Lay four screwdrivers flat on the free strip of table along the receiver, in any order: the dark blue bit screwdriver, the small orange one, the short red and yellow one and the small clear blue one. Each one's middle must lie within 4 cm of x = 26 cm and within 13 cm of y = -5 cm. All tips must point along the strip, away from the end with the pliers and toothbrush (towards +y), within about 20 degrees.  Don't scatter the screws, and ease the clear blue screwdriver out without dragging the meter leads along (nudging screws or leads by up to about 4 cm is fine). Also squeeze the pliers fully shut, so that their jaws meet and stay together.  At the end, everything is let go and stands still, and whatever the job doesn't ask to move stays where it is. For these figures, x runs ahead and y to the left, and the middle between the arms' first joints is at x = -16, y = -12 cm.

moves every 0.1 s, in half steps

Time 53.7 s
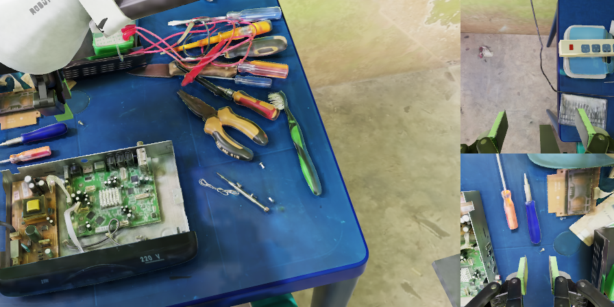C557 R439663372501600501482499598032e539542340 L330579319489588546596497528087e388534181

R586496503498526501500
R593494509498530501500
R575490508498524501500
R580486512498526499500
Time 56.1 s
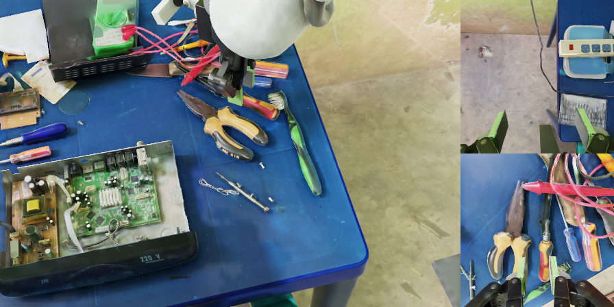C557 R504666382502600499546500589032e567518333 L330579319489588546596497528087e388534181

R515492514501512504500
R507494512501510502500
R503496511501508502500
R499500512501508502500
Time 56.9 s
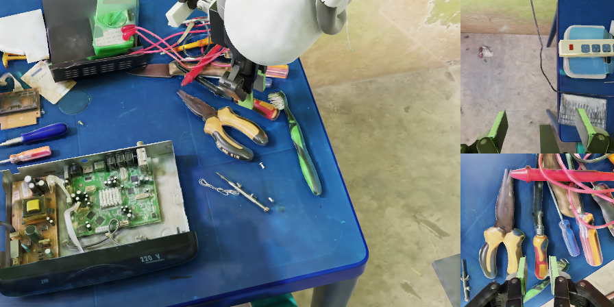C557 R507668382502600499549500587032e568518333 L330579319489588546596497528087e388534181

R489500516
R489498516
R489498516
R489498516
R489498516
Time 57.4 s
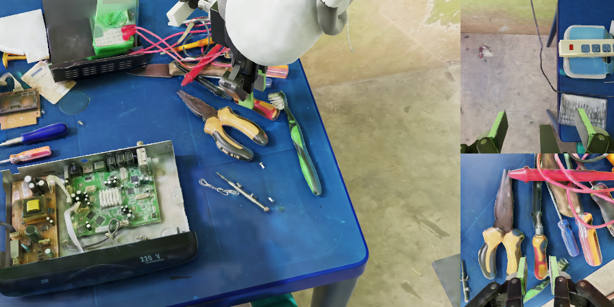C557 R507668382502600499550500587032e568518333 L330579319489588546596497528087e388534181

R488498513
R487500509
R486500505
R489502501
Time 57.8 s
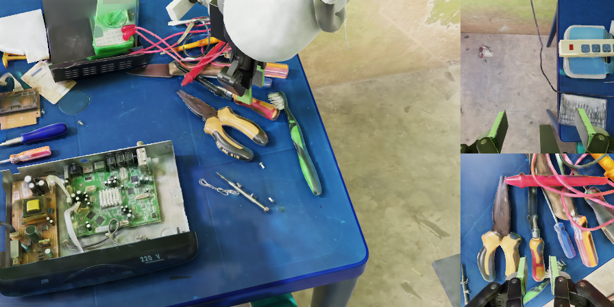C557 R506667384500600500551500586032e567518333 L330579319489588546596497528087e388534181

R494504500
R498506499
R502506501
R502504501
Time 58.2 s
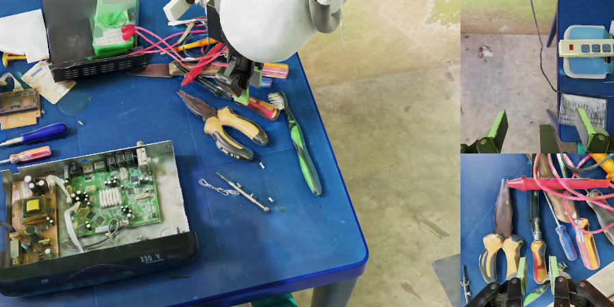C557 R506668384501600500551500586032e567518333 L330579319489588546596497528087e388534181

hold
hold
hold
hold
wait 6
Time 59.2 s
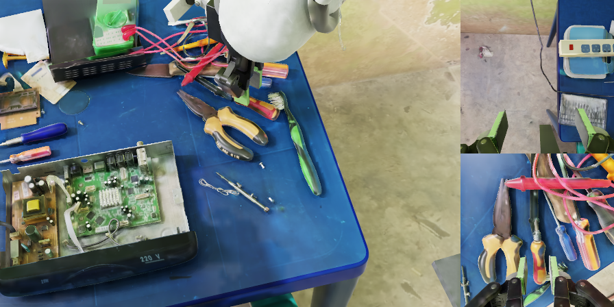C557 R506668384501600499552500586032e566519334 L330579319489588546596497528087e388534181

hold
R502506501500496500500
R502514501
R502522501
R502526501
R500528500
R497528503
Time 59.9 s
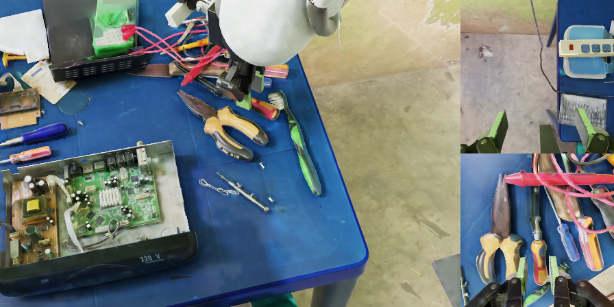C557 R506670383502600498552500586032e566519335 L330579319489588546596497528087e388534181

R496528505501494502500
R494526507503494503500
R493524509503494503500
R493520509503496503500
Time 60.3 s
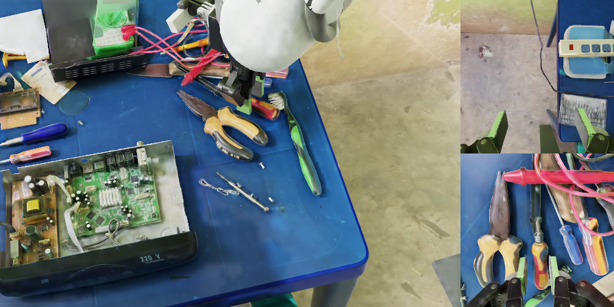C557 R507672382502600498551501586032e565520336 L330579319489588546596497528087e388534181

R493518509503496503500
R495514511503496503500
R495512509503496503500
R495512509503496503500
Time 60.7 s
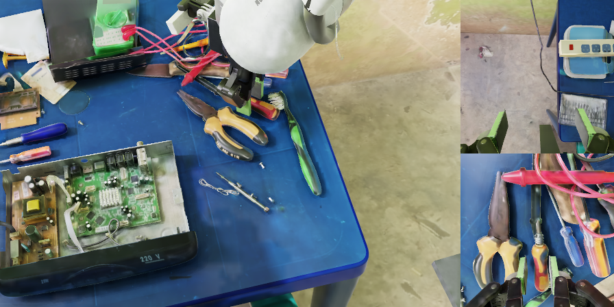C557 R506673382502600498551501586032e564521336 L330579319489588546596497528087e388534181

R495510509503496503500
R498510508
R500508506
R501504504
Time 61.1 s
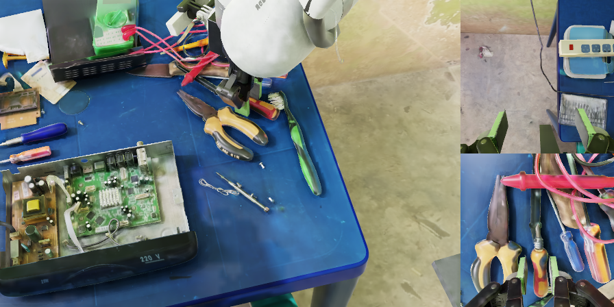C557 R506674383500600499550501586032e563521337 L330579319489588546596497528087e388534181

R501500504
hold
hold
hold
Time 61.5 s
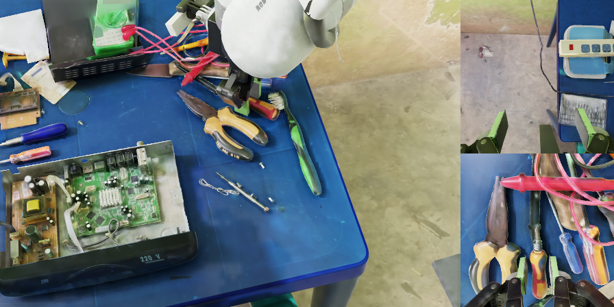C557 R506674384500600499550500587032e563522337 L330579319489588546596497528087e388534181

hold
hold
R502498499500500500468
R502498499500500500468
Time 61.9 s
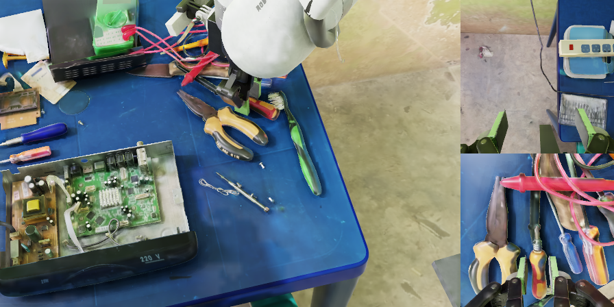C557 R506674384501600499549500587025e563522337 L330579319489588546596497528087e388534181

R502498499500500500469
R501498498500500500482
R501498498500500500482
R501498498500500500482
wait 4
R501476498
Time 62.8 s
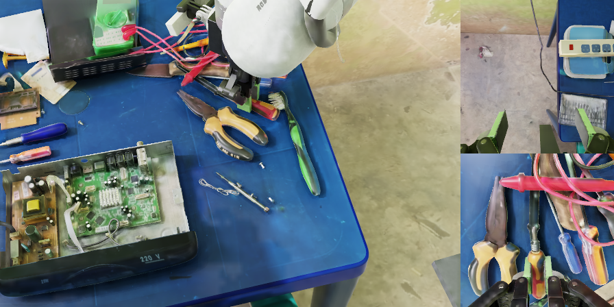C557 R506674384501600499549500587018e563521337 L330579319489588546596497528087e388534181

R501454498
R501440498
R504428495
R504436493
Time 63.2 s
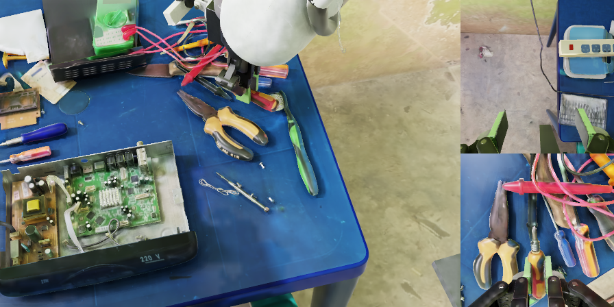C557 R505669385500600500549499587018e566519335 L330579319489588546596497528087e388534181

R505450489
R506470487
R507482483
R507490483
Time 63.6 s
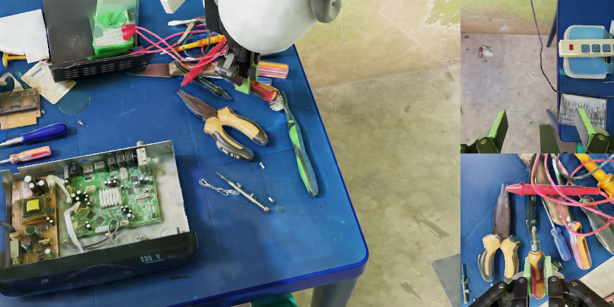C557 R505665385501600501549499587018e568518333 L330579319489588546596497528087e388534181

R507490483
R506490485
R506490485
R506490487
R503490488
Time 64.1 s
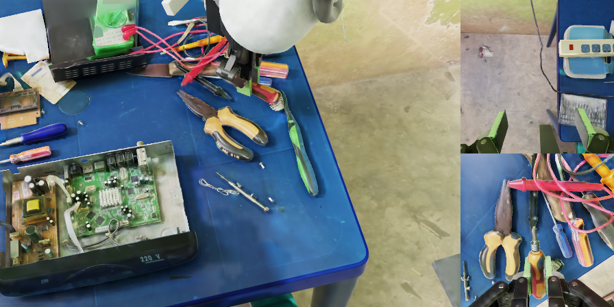C557 R506665384501600500549499587018e568517332 L330579319489588546596497528087e388534181

R502492492
R501494496
hold
hold
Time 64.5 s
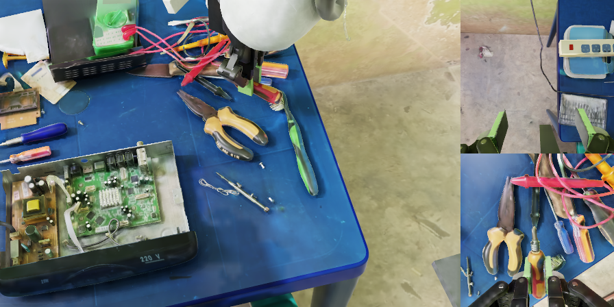C557 R506663383501600500549500587018e569516331 L330579319489588546596497528087e388534181

R498504501
R498504501
R498504501
R498504501
R498504501
R498504501
R498504501
R498504501
R498504501
R498504501
R498504501
R498504501
R498504501
R476504496500492500490
R457504490500486500490
R430504483500476500490
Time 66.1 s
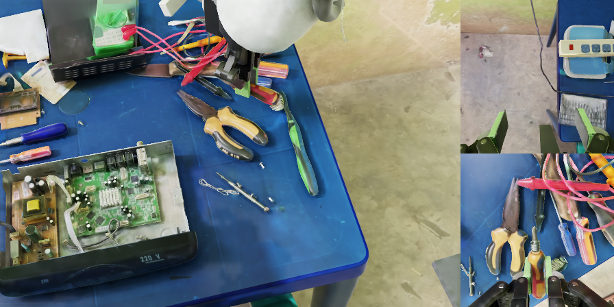C557 R504663382500600499546501589018e569517331 L330579319489588546596497528087e388534181

R410504479500468500490
R402504479501466498490
R400506481501464496490
R398506484501462496490
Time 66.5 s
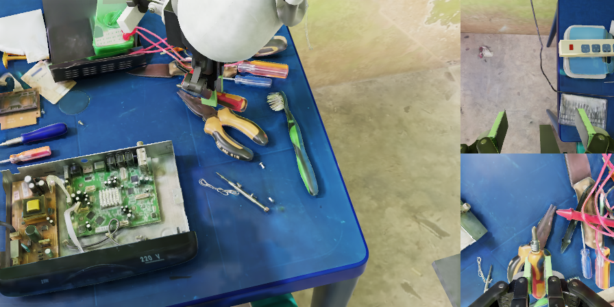C557 R490663377499600498531502595018e564519332 L330579319489588546596497528087e388534181

R402508487503462497490
R401508489503462497490
R403508490505462497490
R403508490505462495490
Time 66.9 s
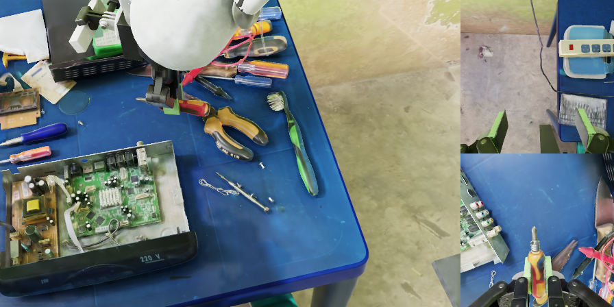C557 R476663373499600497514503599018e558523334 L330579319489588546596497528087e388534181

R402508487505460495490
R400508487505460495490
R399508489505462497490
R401514491505462497490
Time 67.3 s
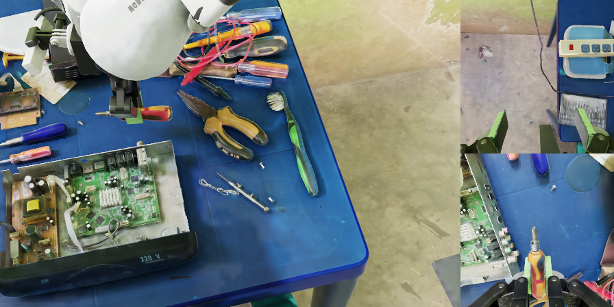C557 R462663369499600497495503600018e552528336 L330579319489588546596497528087e388534181

R407518493505464497490
R416520496505468495490
R439518502505476495490
R457526507507484496490
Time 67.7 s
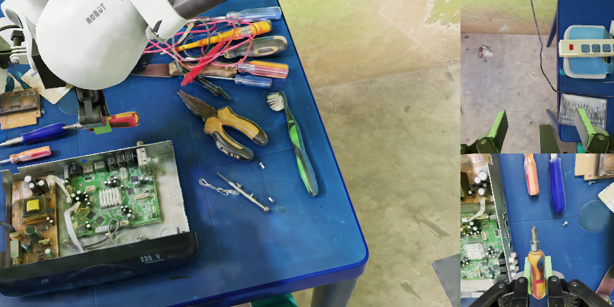C557 R451665366499600497481503598018e546533338 L330579319489588546596497528087e388534181

R470532510507488496490
R478534511507490496490
R482532512507490498490
R486528513507492498490
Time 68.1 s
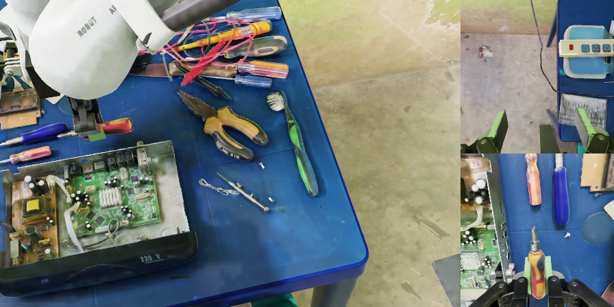C557 R449669365500600496478504597018e543537339 L330579319489588546596497528087e388534181

R488526513507494498490
R488524513509496498490
R488518513509496498490
R488518513508496500490
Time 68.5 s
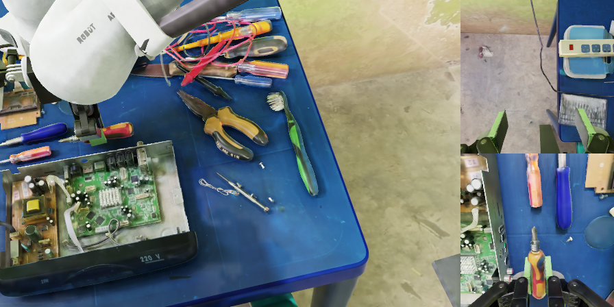C557 R449671365501600496477504597018e542539340 L330579319489588546596497528087e388534181

R488518513508496500490
R490516514510496501490
R489516516510496501490
R489514516510496501490
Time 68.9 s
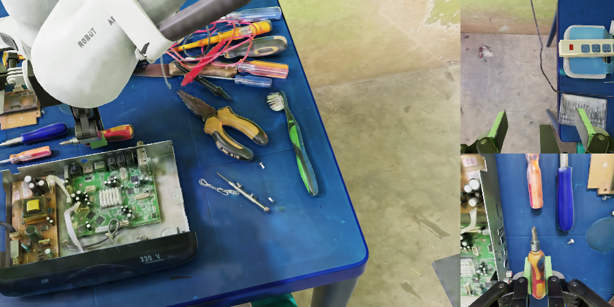C557 R449673365501600496477504597018e541539340 L330579319489588546596497528087e388534181

R489510516508498500490
R489508516508498500490
R489508516510498501490
R490508514508498500490
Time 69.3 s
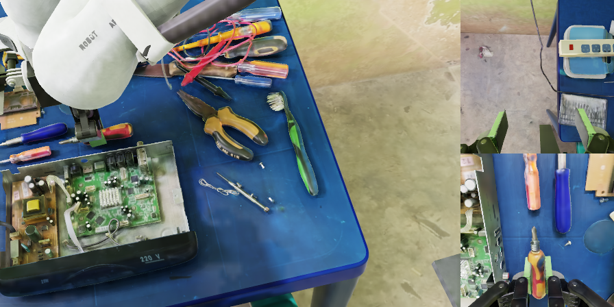C557 R448673366501600498475502597018e541540340 L330579319489588546596497528087e388534181

R493506509506500500490
R497504503
hold
hold
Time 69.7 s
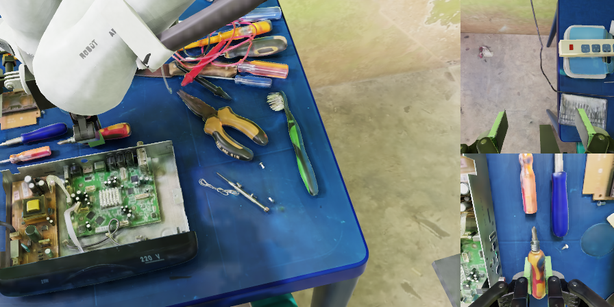C557 R447674367501600500475500597018e540541340 L330579319489588546596497528087e388534181

hold
hold
hold
hold
R502498499500500500514
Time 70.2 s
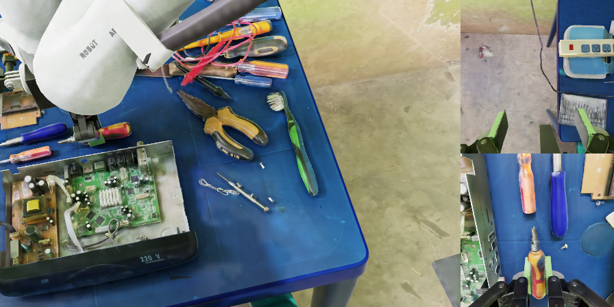C557 R447674367501600500475500597018e540541340 L330579319489588546596497528087e388534181

R502498499500500500512
R502498499500500500512
R502498499500500500505
hold
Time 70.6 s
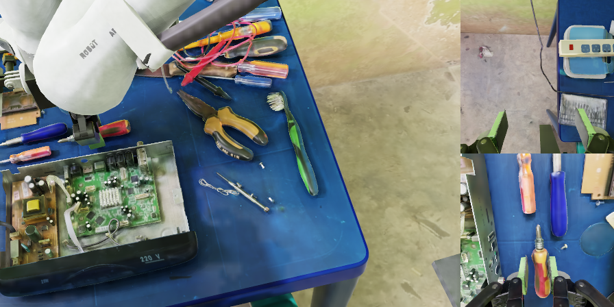C557 R447674367501600500475500597030e540541340 L330579319489588546596497528087e388534181

hold
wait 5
R502476499
R502456499
R521430508500504500500
